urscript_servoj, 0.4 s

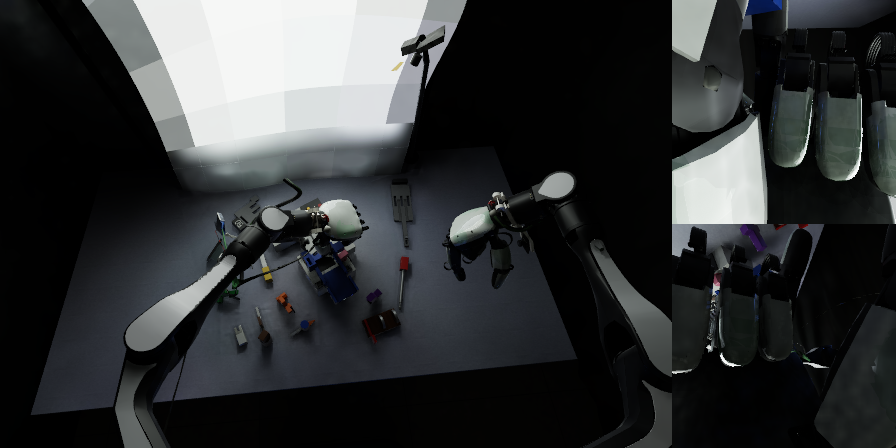R joints -8 -56 103 -126 84 61, 353 -316 195, -88 37 -29, -47 -74 48, 54, tips 50 115 67, 57 39 74, 21 75 0, 32 74 -16, 44 72 -32. L joints 16 -94 104 112 -39 -34, 497 -36 101, -47 -19 -86, 40 -91 -2, 24, tips 37 -97 67, 39 -51 74, 15 -76 5, 30 -74 -7, 46 -73 -20. Camera 135 9 953, 45 -5 -89, -11 -99 0
servoj([-0.1468, -0.9739, 1.7921, -2.1964, 1.4607, 1.0606]) # right
rq_move(110) # right
set_thumb([0.050, 0.115, 0.067]) # right
set_index([0.057, 0.039, 0.074]) # right
set_middle([0.021, 0.075, 0.000]) # right
set_ring([0.032, 0.074, -0.016]) # right
set_little([0.044, 0.072, -0.032]) # right
servoj([0.2735, -1.6443, 1.8115, 1.9562, -0.6772, -0.5905]) # left
rq_move(193) # left
set_thumb([0.037, -0.097, 0.067]) # left
set_index([0.039, -0.051, 0.074]) # left
set_middle([0.015, -0.076, 0.005]) # left
set_ring([0.030, -0.074, -0.007]) # left
set_little([0.046, -0.073, -0.020]) # left

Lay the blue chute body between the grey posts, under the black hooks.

rq_move(94) # right
set_index([0.057, 0.040, 0.074]) # right
servoj([0.2866, -1.6530, 1.8274, 1.9348, -0.6737, -0.5646]) # left
rq_move(255) # left
